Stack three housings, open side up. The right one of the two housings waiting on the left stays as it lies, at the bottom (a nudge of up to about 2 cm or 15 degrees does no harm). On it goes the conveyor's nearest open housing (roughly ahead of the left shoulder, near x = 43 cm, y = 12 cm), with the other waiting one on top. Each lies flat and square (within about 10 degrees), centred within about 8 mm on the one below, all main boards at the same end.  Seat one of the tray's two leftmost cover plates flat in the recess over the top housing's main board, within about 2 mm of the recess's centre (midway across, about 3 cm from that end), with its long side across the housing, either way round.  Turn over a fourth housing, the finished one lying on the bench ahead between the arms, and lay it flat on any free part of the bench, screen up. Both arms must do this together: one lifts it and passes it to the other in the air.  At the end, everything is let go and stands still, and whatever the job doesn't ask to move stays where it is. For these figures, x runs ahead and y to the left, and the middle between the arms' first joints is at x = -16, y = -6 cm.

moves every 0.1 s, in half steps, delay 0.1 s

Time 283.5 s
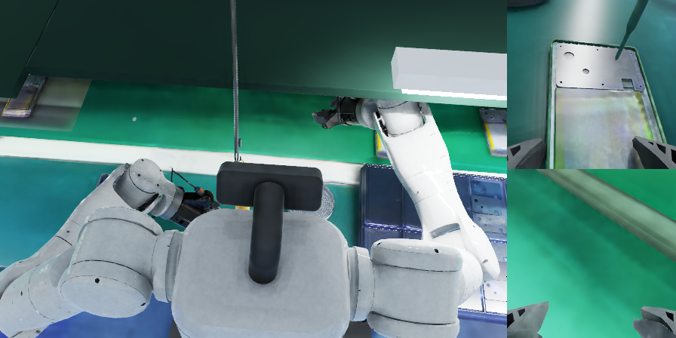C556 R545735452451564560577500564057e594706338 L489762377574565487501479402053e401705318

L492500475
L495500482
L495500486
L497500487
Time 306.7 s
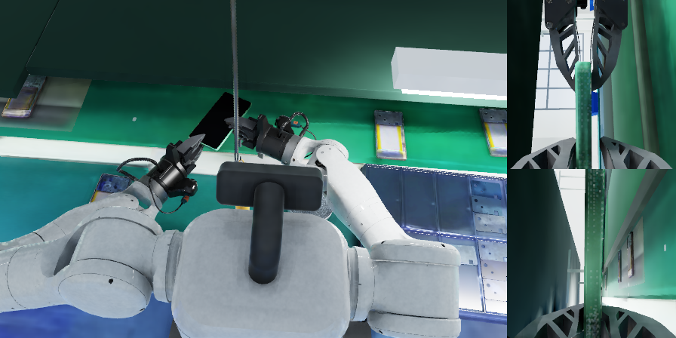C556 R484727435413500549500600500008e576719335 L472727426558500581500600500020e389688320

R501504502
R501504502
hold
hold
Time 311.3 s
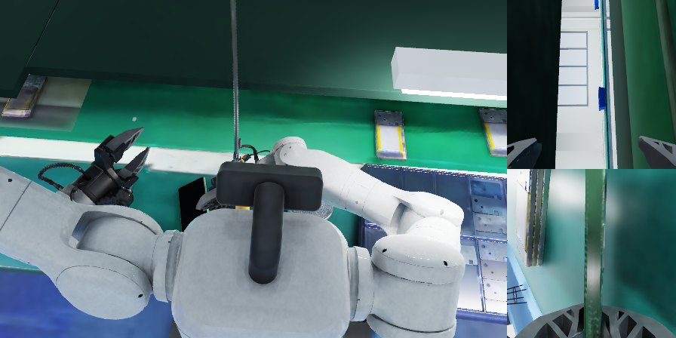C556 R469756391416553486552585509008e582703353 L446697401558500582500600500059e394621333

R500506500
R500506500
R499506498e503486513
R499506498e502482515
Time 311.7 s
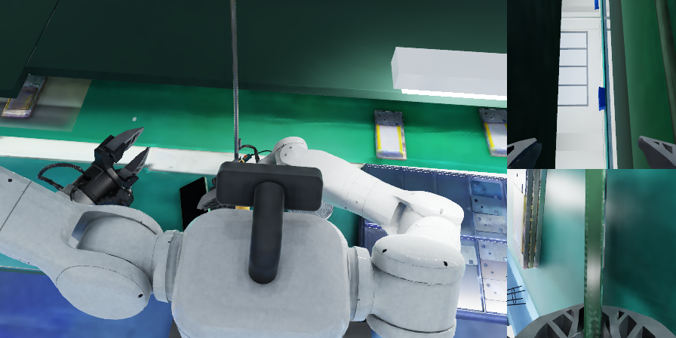C556 R469757391416552486552585508008e582703353 L446697401558500582500600500059e394621333

R502506501
R503506503
R503508503
R501510502
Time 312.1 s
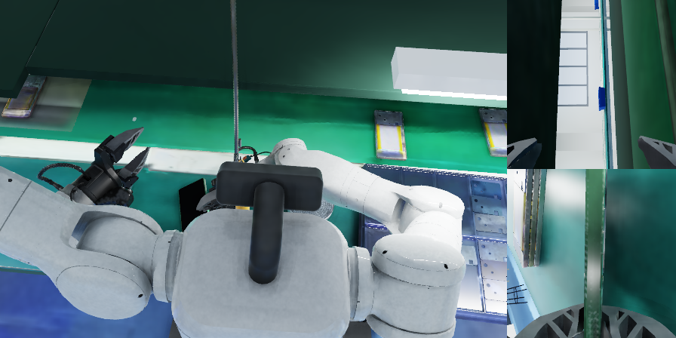C556 R469757391416552486551585508008e582701355 L446697401558500582500600500059e394621333

R502512501e499490510
R500500500500500500493
R500500500
hold
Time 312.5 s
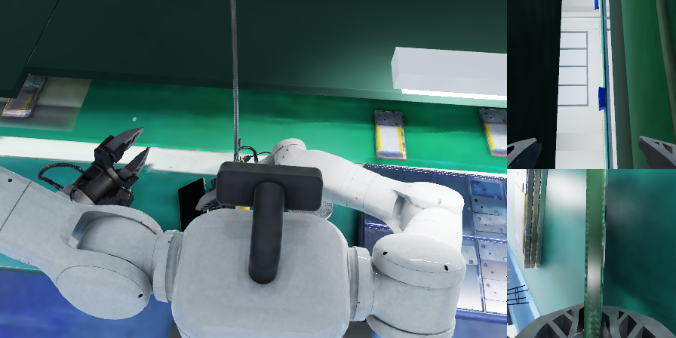C556 R468757391416552486551586508008e582700356 L446697401558500582500600500059e394621333

hold
R500502500500502500540
R500502500500502500540
R501502498500500500539
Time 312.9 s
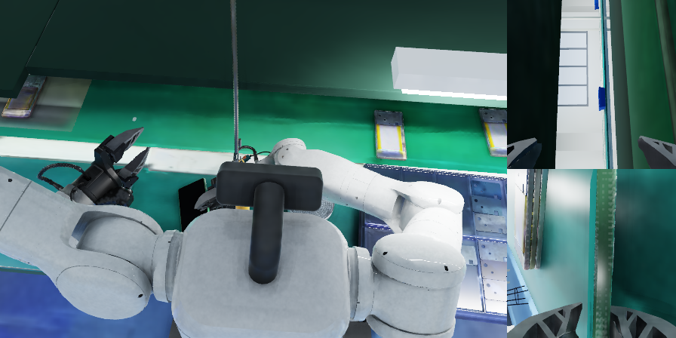C556 R468757392415552486551586508027e582700356 L446697401558500582500600500059e394621333

R501502498500500500520
R500502500500500500507
hold
hold
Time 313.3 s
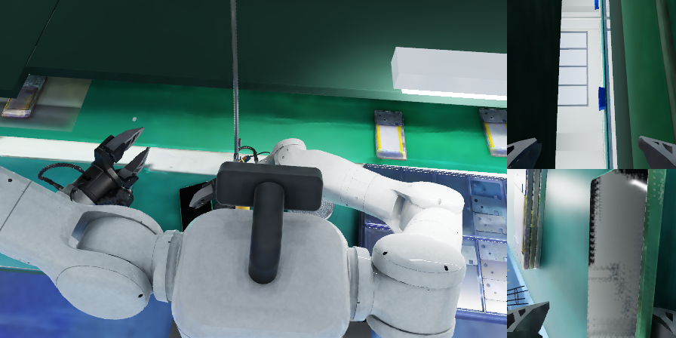C556 R468758392416552486551586508056e583700356 L446697401558500582500600500059e394621333

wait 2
R516500502
R532500505
R543498508
R543492510
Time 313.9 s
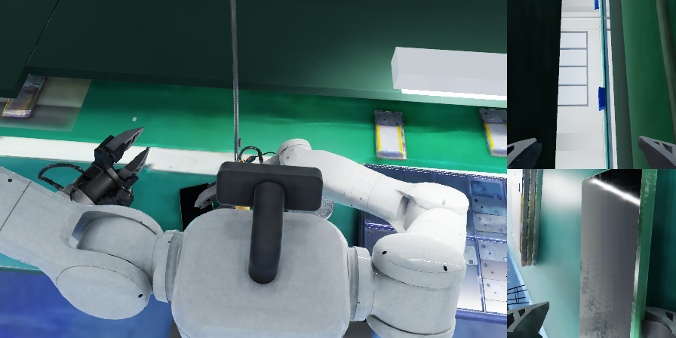C556 R472758392416552486551586508056e585699355 L446697401558500582500600500059e394621333

R534466513
R525446515
R527428522
R534420526e536442514
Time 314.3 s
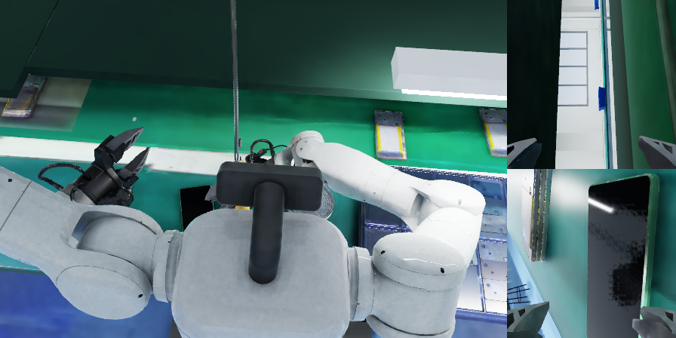C556 R478751393415551485551586507056e591695355 L446697401558500582500600500059e394621333

R547418532e540434513
R558422532
R537454523
R513482512
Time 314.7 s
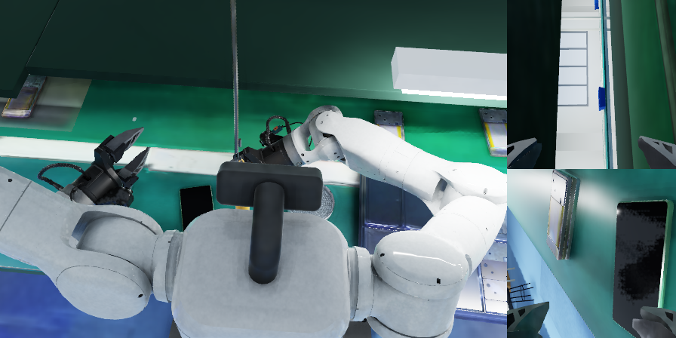C556 R487736398415551486551586508056e597685356 L446697401558500582500600500059e394621333

hold
hold
hold
hold
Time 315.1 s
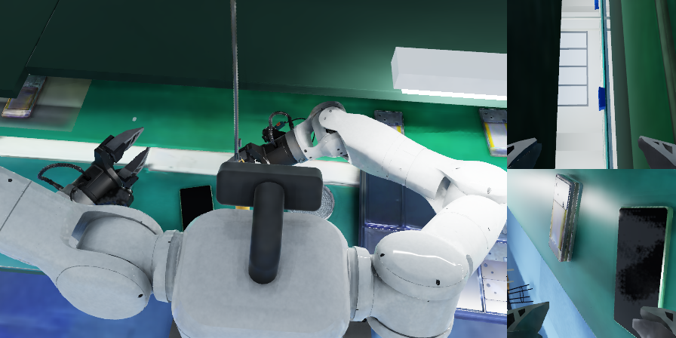C556 R488735399415551486551586508056e598684356 L446697401558500582500600500059e394621333

hold
hold
hold
hold
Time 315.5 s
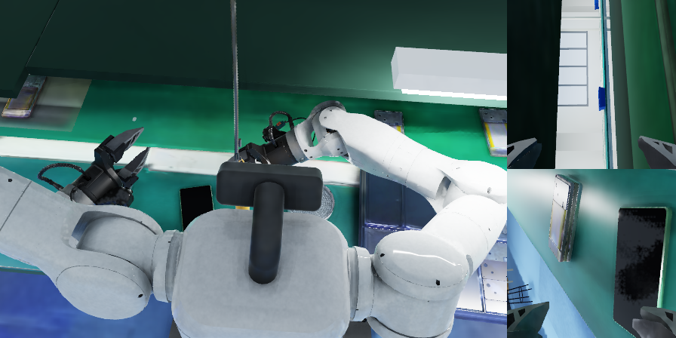C556 R488735399415552486551586508056e598684356 L446697401558500582500600500059e394621333

hold
hold
hold
hold
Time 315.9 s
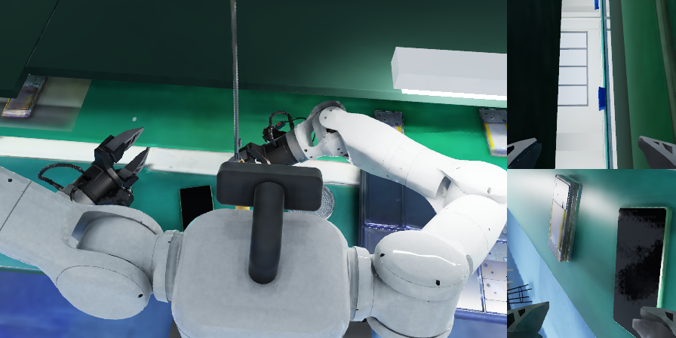C556 R488735399415552486551586508056e598684356 L446697401558500582500600500059e394621333

done
